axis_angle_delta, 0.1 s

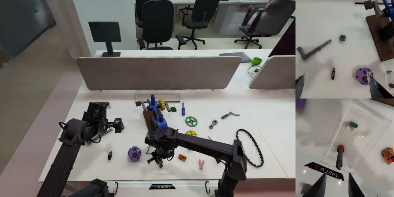R 149 -4 125, 1 1 -100, 49 -87 0, 31. L 241 259 313, 59 -2 -80, 0 -100 3, 87. Camera -120 72 890, 67 0 -74, -1 -100 0

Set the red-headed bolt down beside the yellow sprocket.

right position: -0.2 -0.2 -1.4; rotation: -0.52 0.71 0.48 1.2; gripper: 3.0
left position: 0.0 0.0 0.0
